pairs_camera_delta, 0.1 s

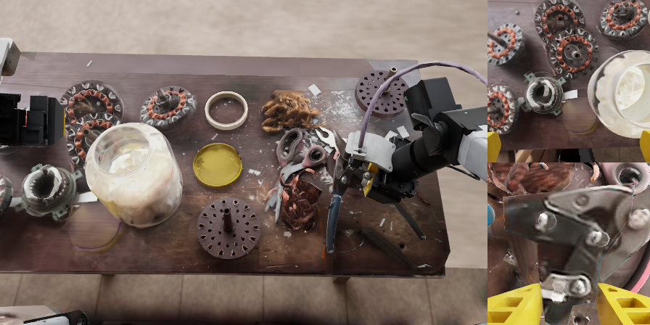R 236 33 785, -35 33 88, 28 -86 43, 35. L -315 -56 589, 0 -1 100, 100 3 0, 94. Camera 808, -1 -46 -89

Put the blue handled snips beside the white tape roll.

R: position x=-21 y=-17 z=+14 rotation rx=-0.7 ry=+2.5 rz=+5.4 grip=-35 | L: position x=+0 y=+0 z=+0
